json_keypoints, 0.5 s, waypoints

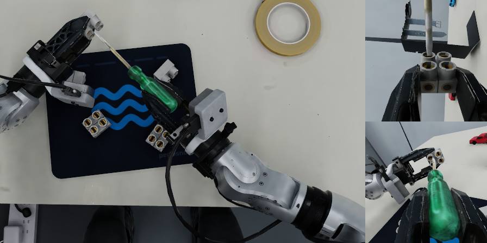R 273 19 116, 72 69 -8, 63 -69 -35, 23. L 379 123 98, 72 -69 7, 2 -8 -100, 32. Camera 143 4 728, 14 -4 -99, -1 -100 4
{"right": {"points": [187.5, -64.5, 125.7, 259.9, 33.5, 123.7, 287.0, 3.8, 108.6]}, "left": {"points": [292.8, 206.2, 89.3, 379.2, 120.7, 72.0, 378.2, 125.1, 123.8]}}

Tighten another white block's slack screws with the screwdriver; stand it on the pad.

{"right": {"points": [182.4, -61.7, 125.7, 261.2, 28.4, 111.9, 274.6, 15.6, 119.4]}, "left": {"points": [292.9, 206.6, 89.0, 379.0, 122.4, 87.7, 378.6, 124.1, 107.6]}}
